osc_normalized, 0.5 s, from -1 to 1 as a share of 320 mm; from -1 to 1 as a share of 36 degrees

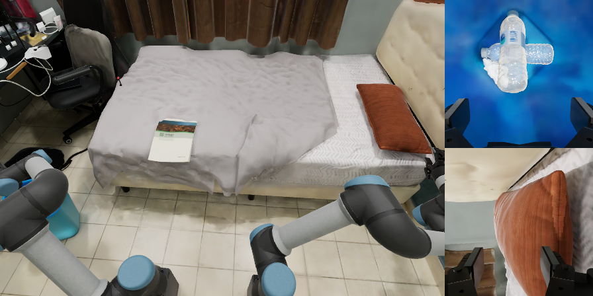R 523 -932 628, 97 -18 -18, -17 4 -98, 49. L 325 934 374, 0 0 -100, -38 -93 0, 85. Camera -211 -69 1475, 64 4 -76, 7 -100 0

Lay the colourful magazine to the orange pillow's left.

[0.000, 0.000, 0.000, 0.000, 0.000, 0.000, -0.16, -0.002, -0.003, 0.008, 0.000, 0.000, 0.000, -0.99]
